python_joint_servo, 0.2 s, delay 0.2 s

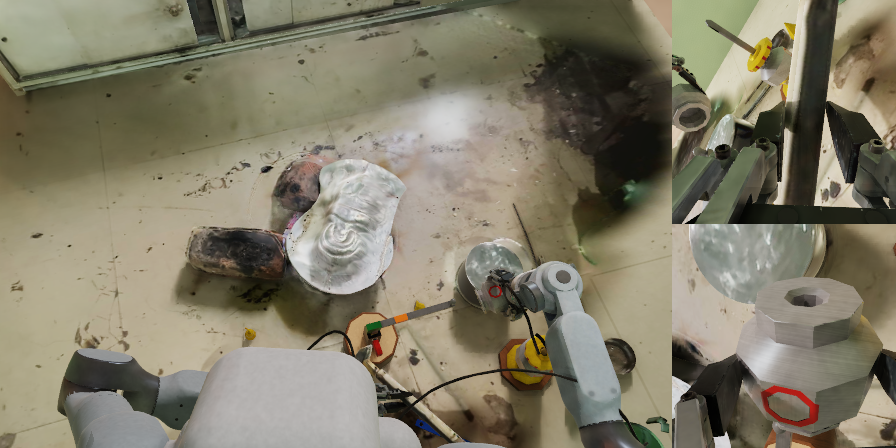R joints -58 35 18 93 143 -16 69, 450 -414 232, 27 10 -96, -86 -42 -28, 78. L joints 32 -57 72 -99 23 4 -10, 201 -202 215, 18 -92 -34, -65 15 -75, 27. Camera -7 -37 1476, 45 1 -89, 5 -100 2
right.servo_j([-1.004, 0.605, 0.322, 1.630, 2.494, -0.274, 1.203])
right.gripper.move(0.078)
left.servo_j([0.559, -1.003, 1.261, -1.732, 0.396, 0.073, -0.183])
left.gripper.move(0.027)

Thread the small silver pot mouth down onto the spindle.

right.servo_j([-1.327, 0.379, 0.374, 2.067, 2.091, 0.104, 1.172])
right.gripper.move(0.037)
left.servo_j([0.707, -1.012, 1.124, -1.751, 0.094, 0.323, -0.072])
left.gripper.move(0.000)
